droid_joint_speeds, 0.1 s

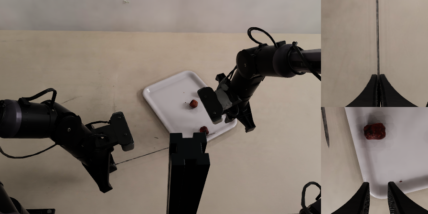R joints 17 99 -53 2 40 -91, 294 -168 69, 15 6 -99, 91 37 16, 20. L joints -49 76 -25 -13 28 33, 138 122 67, 11 -28 -95, -93 -38 0, 1. Camera -176 -1 687, 62 1 -78, 2 -100 0

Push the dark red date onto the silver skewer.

[0.22, 0.30, -0.46, -0.03, 0.48, 0.13, 0.68, 0.09, 0.02, -0.02, -0.18, 0.05, 0.45, 1.00]
